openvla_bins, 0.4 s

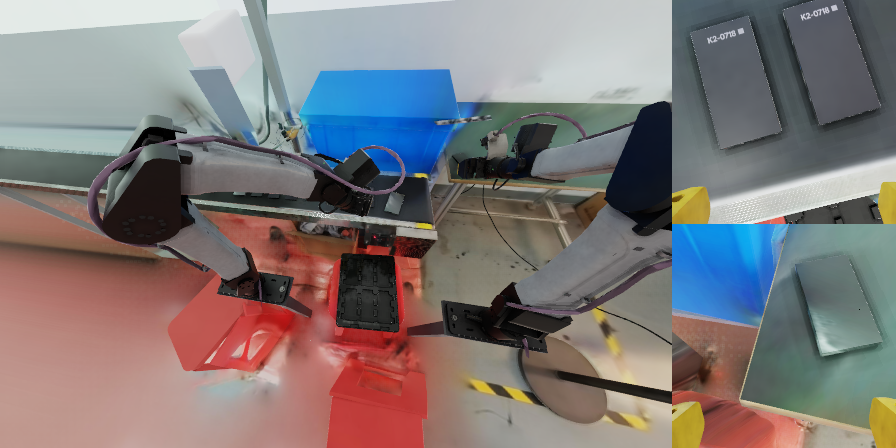R 471 -196 648, 0 -32 95, 99 -10 -4, 71. L 48 -69 589, 26 -1 97, 92 30 -25, 72. Camera 546, -8 -51 -86

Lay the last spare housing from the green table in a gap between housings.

147 122 136 127 123 119 194 162 137 121 128 131 132 196
